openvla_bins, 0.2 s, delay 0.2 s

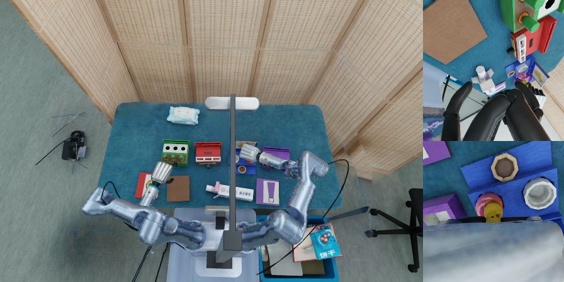R 209 89 1381, 12 37 92, -92 -30 24, 17, tips -6 99 109, -24 113 138, -25 80 84, -39 82 69, -57 80 62. L -193 162 1267, 67 21 71, 27 -96 2, 62, tips 32 85 126, 57 134 144, 46 80 85, 53 84 62, 67 80 48. Camera 1366, 0 -47 -88

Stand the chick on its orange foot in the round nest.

122 141 131 128 130 139 19 128 128 128 128 128 128 128 128 128 128 128 128 128 128 128 128 128 128 128 128 128 167 128 128 128 128 128 128 128 128 128 128 128 128 128 128 128
